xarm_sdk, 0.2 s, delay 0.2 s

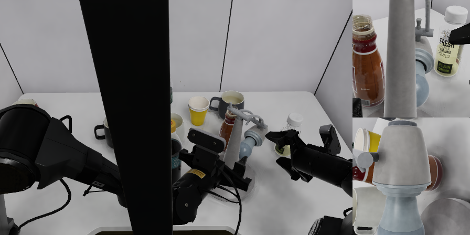R 265 -281 129, 79 42 -44, -24 -44 -86, 81. L 203 -136 181, 76 -58 -29, -59 -81 6, 70. Camera -200 -13 653, 75 -1 -66, -2 -100 0
right.set_servo_cartesian([265.3, -281.2, 129.3, -117.2, -14.4, -54.6])
right.set_gripper_position(691)
left.set_servo_cartesian([202.6, -136.4, 181.2, 167.2, -73.0, -23.9])
left.set_gripper_position(601)

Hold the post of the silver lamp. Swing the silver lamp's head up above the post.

right.set_servo_cartesian([266.2, -277.4, 130.1, -115.3, -11.0, -52.5])
right.set_gripper_position(688)
left.set_servo_cartesian([203.0, -129.7, 169.1, 179.6, -74.2, -32.4])
left.set_gripper_position(595)
